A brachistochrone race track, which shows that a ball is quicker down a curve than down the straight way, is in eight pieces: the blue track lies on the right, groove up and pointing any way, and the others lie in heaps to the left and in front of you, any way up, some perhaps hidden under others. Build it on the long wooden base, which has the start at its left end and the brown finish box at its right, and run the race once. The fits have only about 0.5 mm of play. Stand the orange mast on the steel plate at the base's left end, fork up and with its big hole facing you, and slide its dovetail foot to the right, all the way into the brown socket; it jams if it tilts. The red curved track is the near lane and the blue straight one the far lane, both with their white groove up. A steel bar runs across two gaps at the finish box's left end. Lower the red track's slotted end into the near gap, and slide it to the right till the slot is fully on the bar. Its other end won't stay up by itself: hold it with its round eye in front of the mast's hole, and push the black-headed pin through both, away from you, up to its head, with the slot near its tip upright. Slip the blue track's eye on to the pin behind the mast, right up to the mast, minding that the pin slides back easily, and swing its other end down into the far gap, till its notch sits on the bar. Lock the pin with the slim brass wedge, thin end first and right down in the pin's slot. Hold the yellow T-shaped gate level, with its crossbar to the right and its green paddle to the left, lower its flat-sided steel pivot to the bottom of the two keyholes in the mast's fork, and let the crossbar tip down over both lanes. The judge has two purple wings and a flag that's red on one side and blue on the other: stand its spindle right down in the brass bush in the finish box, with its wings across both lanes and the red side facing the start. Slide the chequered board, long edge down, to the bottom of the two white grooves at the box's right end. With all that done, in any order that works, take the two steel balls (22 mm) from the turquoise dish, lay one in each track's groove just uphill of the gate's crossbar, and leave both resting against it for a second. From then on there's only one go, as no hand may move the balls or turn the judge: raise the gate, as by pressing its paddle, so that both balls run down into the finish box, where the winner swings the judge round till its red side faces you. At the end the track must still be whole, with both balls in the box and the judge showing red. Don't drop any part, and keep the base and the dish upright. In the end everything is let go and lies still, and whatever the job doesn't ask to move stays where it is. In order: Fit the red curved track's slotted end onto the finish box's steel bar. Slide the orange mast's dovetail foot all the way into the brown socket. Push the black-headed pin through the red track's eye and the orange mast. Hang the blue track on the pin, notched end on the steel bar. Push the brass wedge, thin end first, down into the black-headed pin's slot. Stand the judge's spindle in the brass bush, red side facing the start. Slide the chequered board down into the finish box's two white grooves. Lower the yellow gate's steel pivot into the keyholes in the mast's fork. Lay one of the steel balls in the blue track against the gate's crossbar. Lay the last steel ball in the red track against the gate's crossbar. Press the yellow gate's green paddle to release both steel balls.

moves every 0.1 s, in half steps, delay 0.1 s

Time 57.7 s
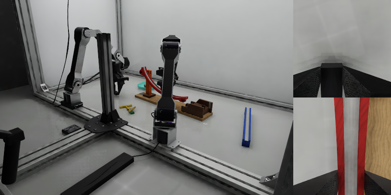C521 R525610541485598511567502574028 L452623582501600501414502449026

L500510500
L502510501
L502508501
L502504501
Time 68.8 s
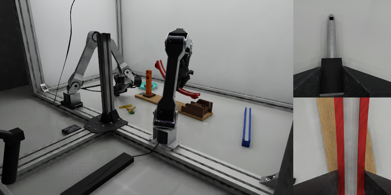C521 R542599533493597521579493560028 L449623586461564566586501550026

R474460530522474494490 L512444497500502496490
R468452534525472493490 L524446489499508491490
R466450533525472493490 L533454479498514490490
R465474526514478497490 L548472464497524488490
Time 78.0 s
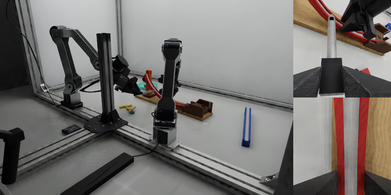C521 R529620539488598513569499572028 L490599521572564527565451442026

R515498489
R521500487
R523498486
R526500485
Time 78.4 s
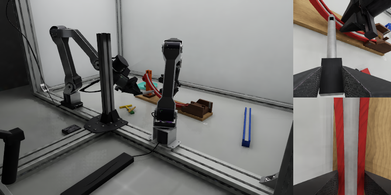C521 R529619538486598513569500573028 L490599521572564527565451442026

R529500484
R500500500500500500490
hold
hold
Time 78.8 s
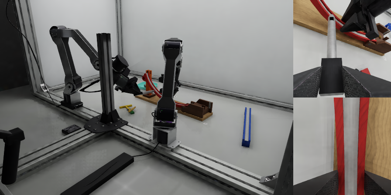C521 R529619538485598514568500573028 L490599521572564527565451442026

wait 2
R501504503495502496490
R499508506492504492490
R502508501490504493490
R503506499492502499490
R503502497499502497490
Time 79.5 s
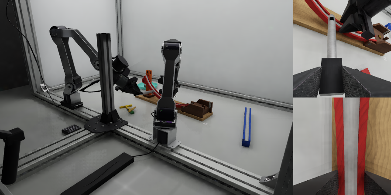C521 R529621538489599508569501572028 L490599521572564527565451442026

R503498497504502495490
R507494499504502495490
R511494494
R515496491
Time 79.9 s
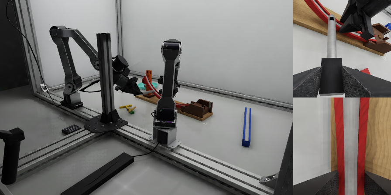C521 R529621539491599510569499572028 L490599521572564527565451442026

R517496490500502500490
R521496487
R524498484
R527500483
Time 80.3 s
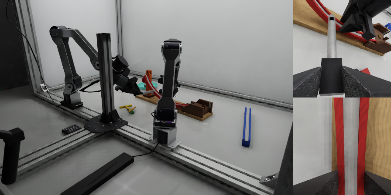C521 R529620538489599512569499572028 L490599521572564527565451442026

R500500500500500500490
hold
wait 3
R499496502
R495494507499502502490
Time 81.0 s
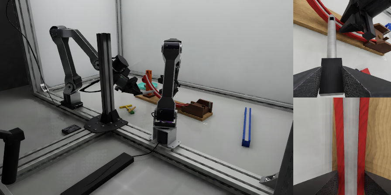C521 R529620538489599512569499573028 L490599521572564527565451442026

R495496507
R497496501
R502494501498502504490
R500494500501502503490
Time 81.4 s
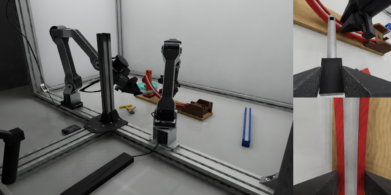C521 R529620538489599510569501572028 L490599521572564527565451442026

R501494498505502498490
R505492498
R508492497503502499490
R511492494
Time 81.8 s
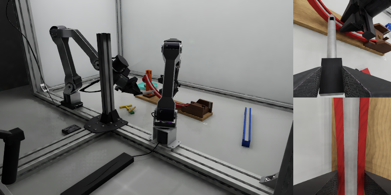C521 R529620539489599512569499572028 L490599521572564527565451442026

R515494491
R518494488
R521496487
R524498484
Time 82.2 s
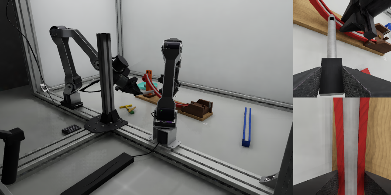C521 R529619538488598513569499572028 L490599521572564527565451442026

R500500500500500500490
hold
hold
hold
